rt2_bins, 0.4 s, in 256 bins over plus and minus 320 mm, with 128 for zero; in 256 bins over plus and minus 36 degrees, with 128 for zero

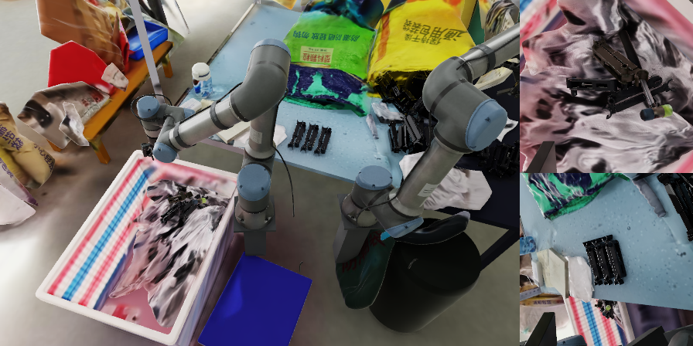R 206 -592 1213, 38 64 -66, -44 -51 -74, 88. L 232 575 851, 15 5 -99, 40 -92 2, 87. Camera -750 211 1968, 62 -2 -79, -3 -100 0

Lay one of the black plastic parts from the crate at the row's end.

0 128 128 128 128 128 128 0 141 145 94 96 148 191 2
